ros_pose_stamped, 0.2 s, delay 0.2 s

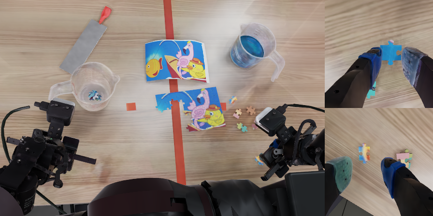R 165 -185 46, 17 13 -98, 65 -76 1, 26. L 192 263 33, 32 -10 -94, -28 -96 1, 19. Camera 2 199 853, 31 -18 -93, -6 -98 17
right_pose: {position: {x: 0.1647, y: -0.1847, z: 0.0462}, orientation: {x: -0.933, y: -0.344, z: -0.103, w: 0.034}}
right_gripper: {position: 0.0262}
left_pose: {position: {x: 0.1922, y: 0.2635, z: 0.0335}, orientation: {x: 0.975, y: -0.136, z: 0.171, w: 0.030}}
left_gripper: {position: 0.0186}

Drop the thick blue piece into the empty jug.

right_pose: {position: {x: 0.1551, y: -0.1858, z: 0.0475}, orientation: {x: -0.938, y: -0.331, z: -0.100, w: 0.033}}
right_gripper: {position: 0.0257}
left_pose: {position: {x: 0.1902, y: 0.2659, z: 0.0441}, orientation: {x: 0.975, y: -0.135, z: 0.174, w: 0.029}}
left_gripper: {position: 0.0161}
